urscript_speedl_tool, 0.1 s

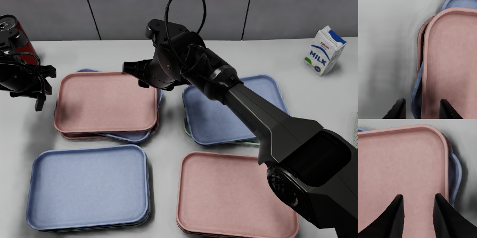R -69 603 444, -33 85 40, 94 35 4, 23. L -310 625 434, 21 95 23, 97 -24 8, 23. Camera 724, -1 87 50, 100 1 0

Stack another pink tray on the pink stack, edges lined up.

speedl(in_tool([-0.008, 0.013, 0.029, 0.00, -0.01, -0.05]), a=5) # right
rq_move(195) # right
speedl(in_tool([0.004, -0.008, 0.032, 0.03, -0.01, 0.04]), a=5) # left
rq_move(193) # left
